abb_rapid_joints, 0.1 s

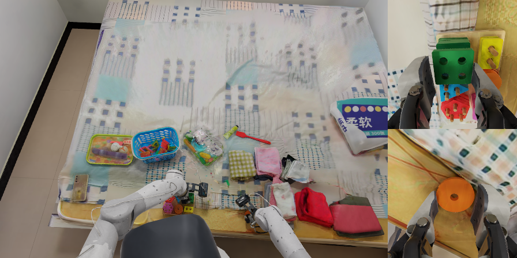R joints -102 -41 66 -84 -56 -13 42, 286 -349 13, 24 14 -96, 51 -86 0, 42. L joints 41 -93 5 -40 57 -39 -29, 384 -38 74, -4 -28 -96, -99 14 0, 46. Camera 55 -38 1428, 47 -3 -88, -6 -100 0
T_ROB_R: MoveAbsJ [-102.3,-40.9,66.3,-83.8,-55.9,-12.6,42.0], vmax, fine, tool0;
T_ROB_R: g_MoveTo 41.9;
T_ROB_L: MoveAbsJ [40.6,-93.5,5.4,-40.0,56.7,-38.7,-29.1], vmax, fine, tool0;
T_ROB_L: g_MoveTo 45.7;

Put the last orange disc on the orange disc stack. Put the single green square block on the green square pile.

T_ROB_R: g_MoveTo 35.0;
T_ROB_L: MoveAbsJ [41.0,-95.0,6.0,-37.0,57.6,-39.2,-27.2], vmax, fine, tool0;
T_ROB_L: g_MoveTo 40.1;
